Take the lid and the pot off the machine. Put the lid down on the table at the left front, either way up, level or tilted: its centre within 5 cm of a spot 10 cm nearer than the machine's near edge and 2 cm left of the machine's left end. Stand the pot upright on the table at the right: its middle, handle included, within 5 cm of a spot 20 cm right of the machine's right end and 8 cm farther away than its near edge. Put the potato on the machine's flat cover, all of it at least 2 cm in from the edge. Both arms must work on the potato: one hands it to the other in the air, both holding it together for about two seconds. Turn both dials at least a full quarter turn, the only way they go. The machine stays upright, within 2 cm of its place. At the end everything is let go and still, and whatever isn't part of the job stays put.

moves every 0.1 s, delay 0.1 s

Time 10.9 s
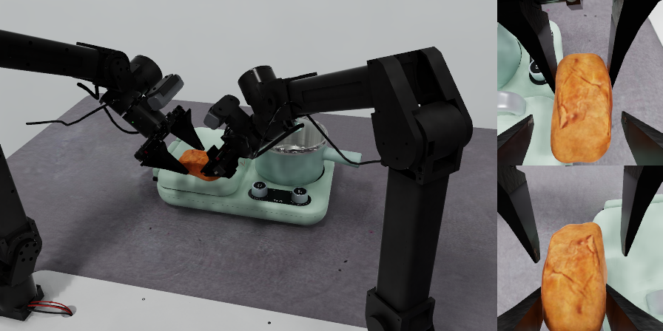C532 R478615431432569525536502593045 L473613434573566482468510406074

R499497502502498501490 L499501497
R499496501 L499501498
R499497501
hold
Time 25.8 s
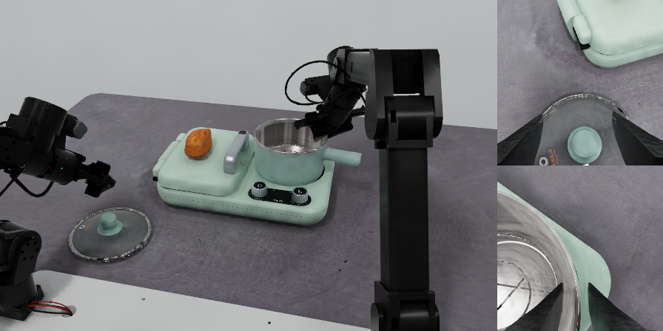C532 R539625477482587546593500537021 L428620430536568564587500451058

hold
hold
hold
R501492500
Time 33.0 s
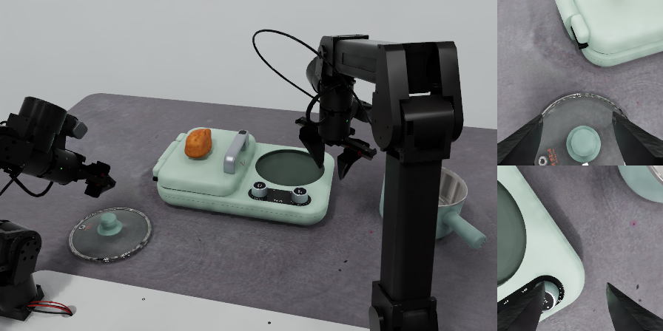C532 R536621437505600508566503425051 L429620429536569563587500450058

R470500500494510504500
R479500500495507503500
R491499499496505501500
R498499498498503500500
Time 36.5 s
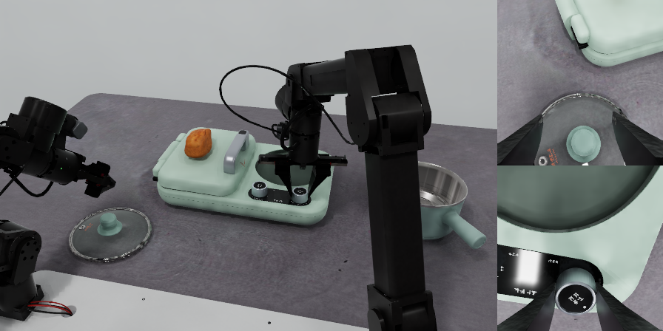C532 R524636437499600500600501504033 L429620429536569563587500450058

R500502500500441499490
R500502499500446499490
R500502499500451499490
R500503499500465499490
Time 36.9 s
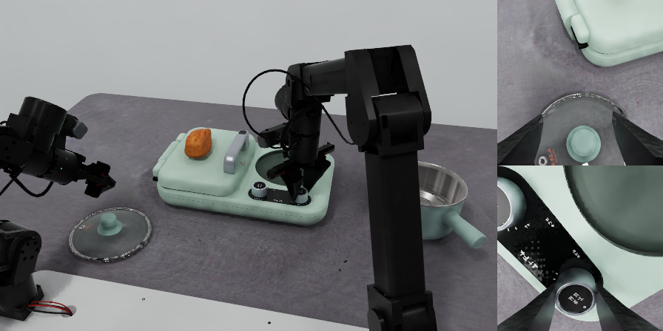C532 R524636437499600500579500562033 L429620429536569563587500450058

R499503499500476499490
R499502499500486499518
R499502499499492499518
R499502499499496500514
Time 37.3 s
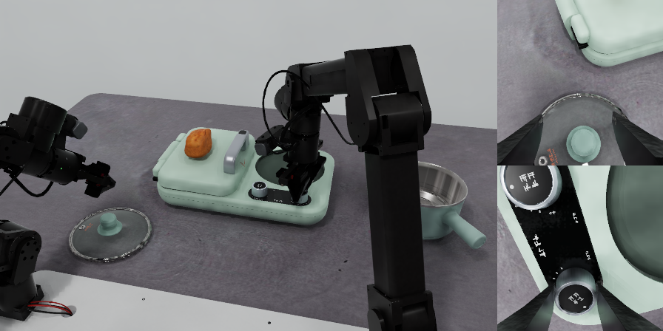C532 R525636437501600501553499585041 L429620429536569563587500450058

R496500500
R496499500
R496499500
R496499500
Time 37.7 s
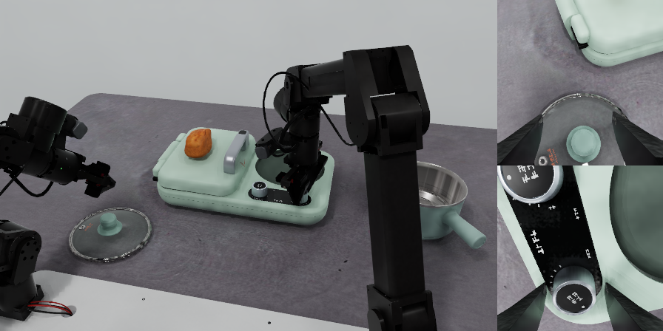C532 R525637437502600500551499586049 L429620429536569563587500450058

R497499501
R498499501
hold
hold
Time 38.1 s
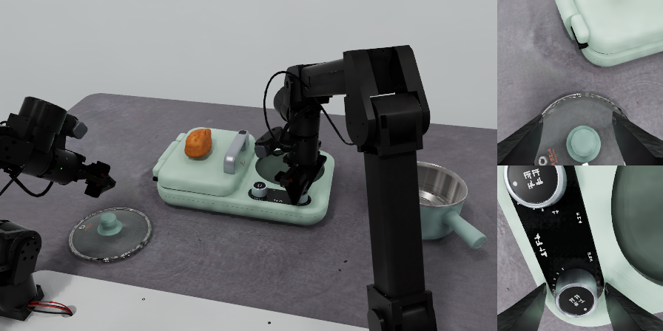C532 R525636437500600500551500586049 L429620429536569563587500450058

hold
R500493500500508500500
R500486500500516500500
R498478499500530500500
R495473499500541500500
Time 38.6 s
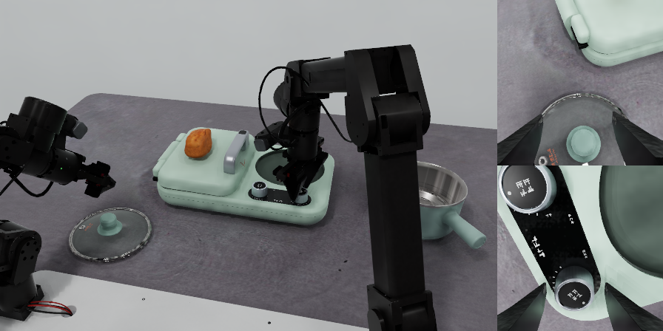C532 R524633438500600501561500579049 L429620429536569563587500450058

R485482501499551500500
R477493502499556500500
R472502503498559500500
R472502505498561499500
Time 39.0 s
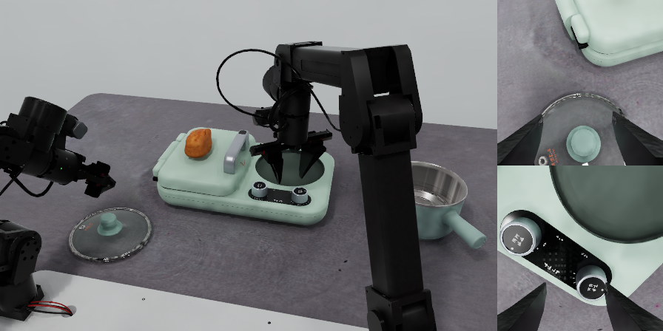C532 R518627439499600501596500530049 L429620429536569563587500450058

R473501506499561499500
R475501505499561498500
R481507504499554498500
R487513503499548498500
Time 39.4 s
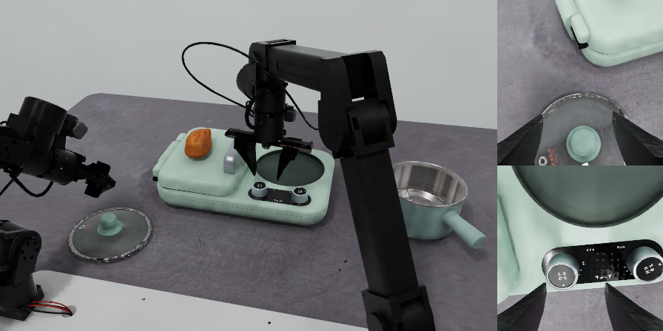C532 R507627442498600501594502466049 L429620429536569563587500450058

R495519502499537498500
R498522502501530498500
R501520501501521498500
R502515501501515498500
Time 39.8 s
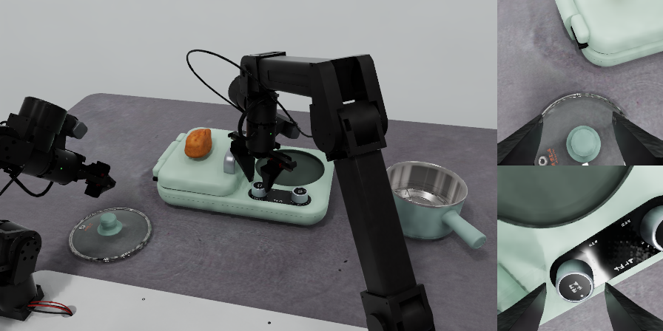C532 R503633442499600499567500425049 L429620429536569563587500450058

R502508502501508498460
R503504501500504498460
R503503501500502498465
R503502501500501498468
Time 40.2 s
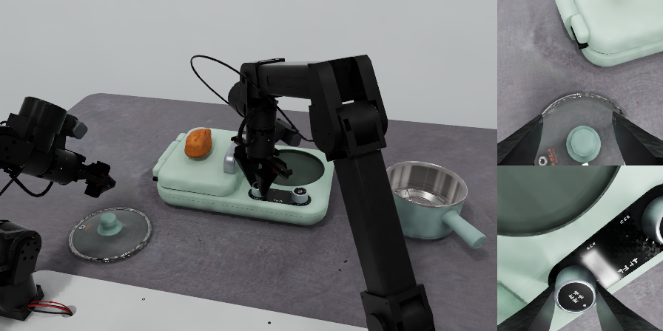C532 R503636442498600500557501418033 L429620429536569563587500450058

R503503501500501498468
R503503501500501498468
R503502501501491498490
R503502501501481498490
R503502501501463498490
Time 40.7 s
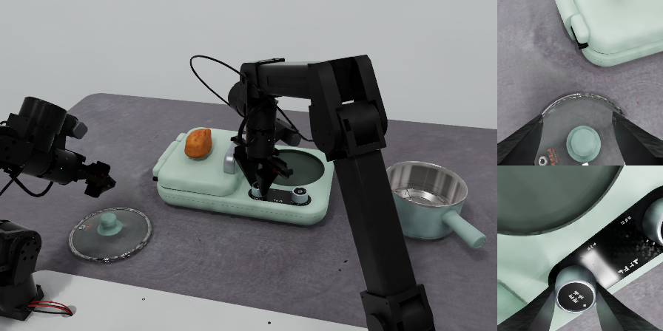C532 R503636442499600500562501421033 L429620429536569563587500450058

R503502501501450498490
R502502501501444498490
R502502501501441499490
R501502502501440499490
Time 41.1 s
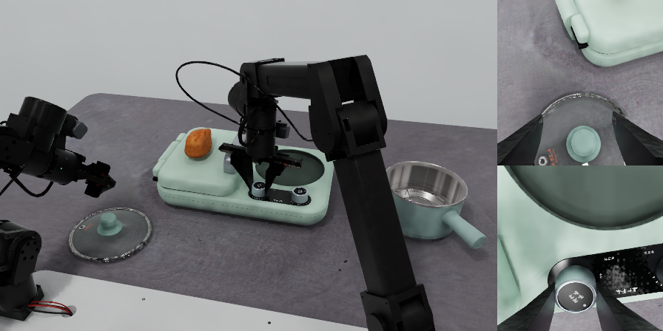C532 R504636442499600499595501468033 L429620429536569563587500450058

R501502502501440499490
R500502502501440499490
R499502502501440500490
R499502502501445500490
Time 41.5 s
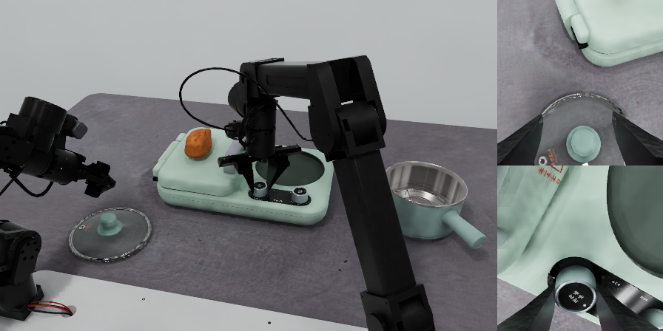C532 R504636442500600499592501539033 L429620429536569563587500450058

R498502502501450500490
R498502501501464500490
R497502501501475500490
R497502501501485501517
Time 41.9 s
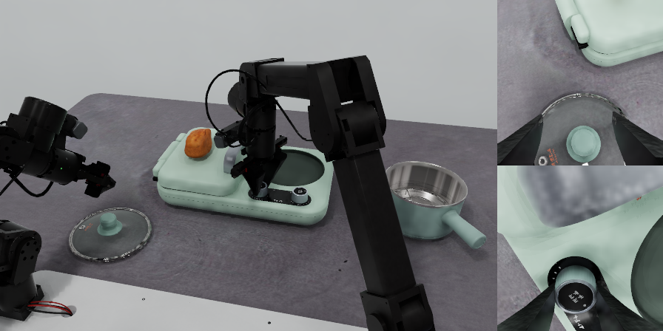C532 R505636442500600499560500580033 L429620429536569563587500450058

R497502501501490501517
R497502500501495501515
R497500499500497501500
R497499499
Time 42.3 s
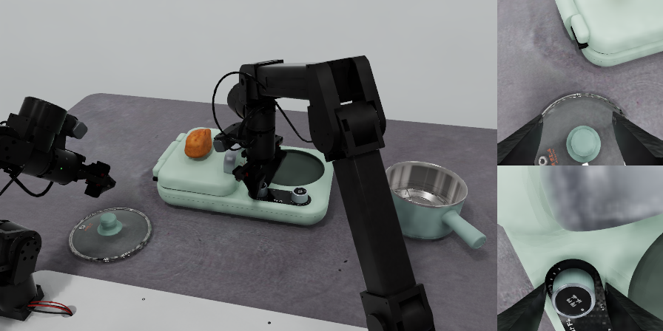C532 R505637443501600500553499585049 L429620429536569563587500450058

R497499499
R498499499
hold
hold
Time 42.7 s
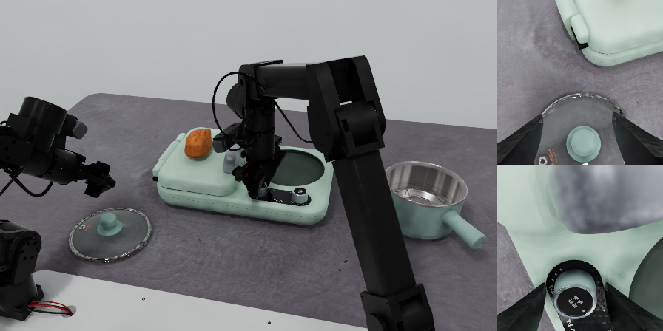C532 R504637442501600500551499586049 L429620429536569563587500450058

hold
R499488499
R500477499
R503464493503503504500
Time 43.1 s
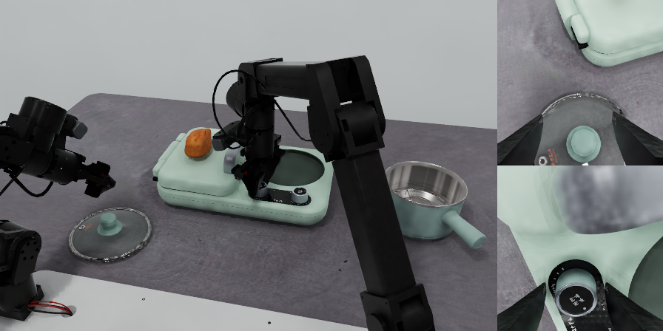C532 R504634443500600500551500586049 L429620429536569563587500450058

R507457486506506508500
R511459480510511514500
R513465477513514519500
R510473481513513518500
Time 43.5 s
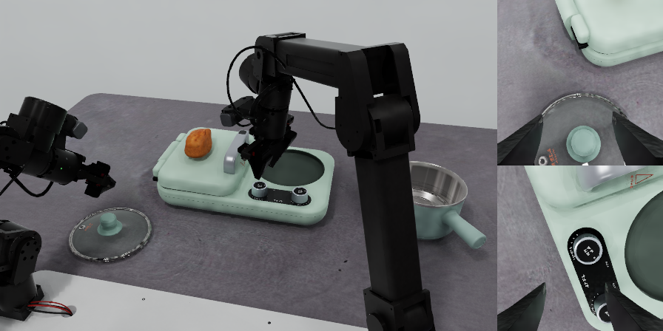C532 R507619435488599510558499582049 L429620429536569563587500450058

R507477487513511516500
R504485491509508512500
R503488495507507509500
R501493500504504505500
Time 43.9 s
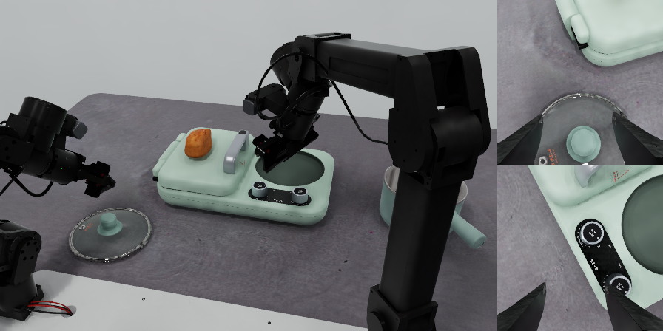C532 R511611429473593525567499574049 L429620429536569563587500450058

R500496502502502502500
R500499503
R500499502
R500499502
R500499502
R500499502
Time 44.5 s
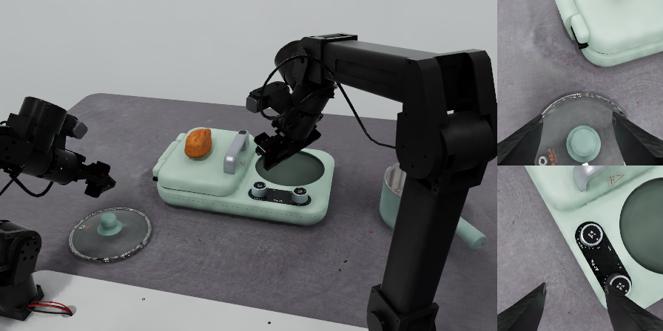C532 R511610428471591528569500573049 L429620429536569563587500450058

hold
hold
hold
hold
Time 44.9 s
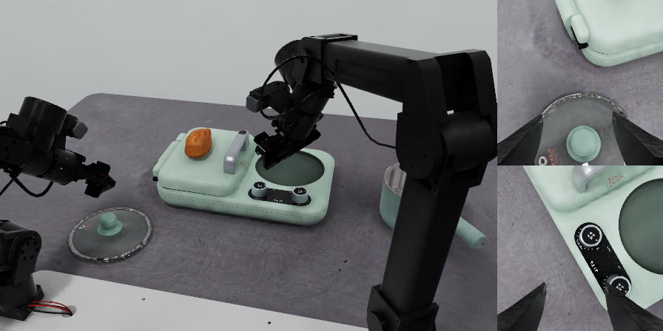C532 R511610429471591528569500572049 L429620429536569563587500450058

hold
hold
hold
hold
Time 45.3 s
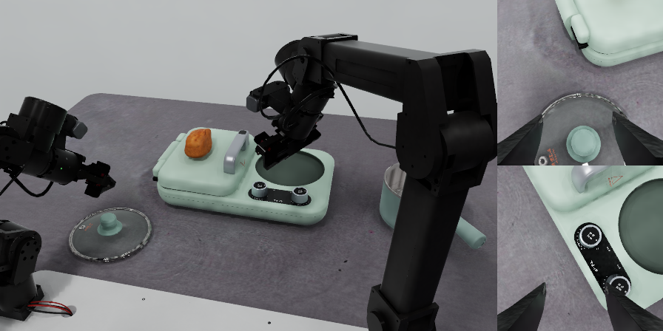C532 R511610429471591528569500572049 L429620429536569563587500450058

hold
hold
hold
hold
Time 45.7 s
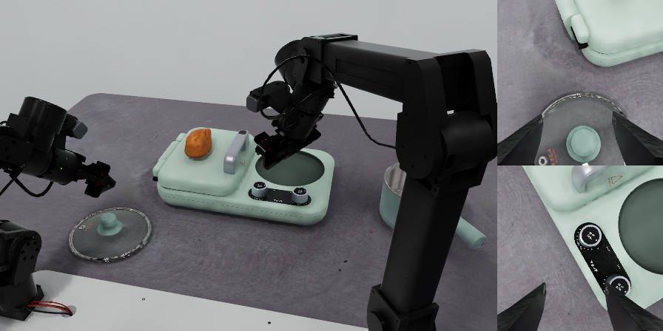C532 R511610429471591528569499572049 L429620429536569563587500450058

done
